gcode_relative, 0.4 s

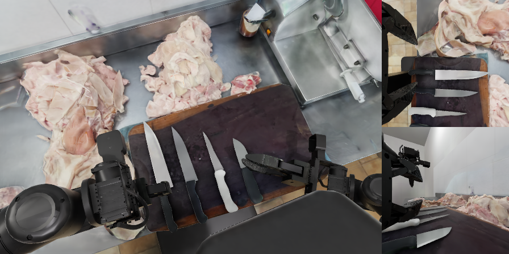R 240 -125 160, 56 83 -1, -1 -1 -100, 52. L 227 168 168, 1 -1 -100, -1 -100 1, 95. Camera 169 56 807, 31 -10 -95, -31 -95 0

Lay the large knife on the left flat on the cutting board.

M2
